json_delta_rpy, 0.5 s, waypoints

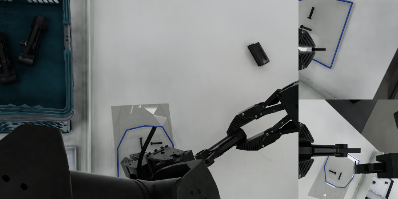R 421 -179 123, -29 58 -76, 86 50 6, 30. L 387 26 38, 23 10 -97, -39 92 1, 7. Camera 295 193 846, 26 -25 -93, -6 -97 24

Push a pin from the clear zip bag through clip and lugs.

{"right": {"position": {"x": 0.1, "y": 0.3, "z": -0.1}, "grip": 0.00}, "left": {"position": {"x": 44.8, "y": -93.7, "z": 86.8}, "rotation": {"roll": -3.7, "pitch": 0.5, "yaw": 5.1}, "grip": 0.00}}
